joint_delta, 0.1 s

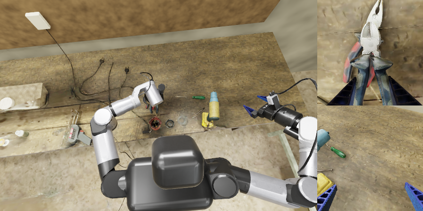R joints 58 -84 -58 -87 33 -58 20, 345 -524 227, 74 38 -56, 47 -88 2, 103. L joints -91 37 -72 -82 77 82 22, 455 35 64, 24 -1 -97, -2 -100 0, 48. Camera 75 24 1083, 33 -2 -95, -9 -100 -1

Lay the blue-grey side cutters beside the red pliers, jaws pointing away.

L483446499559503489572457
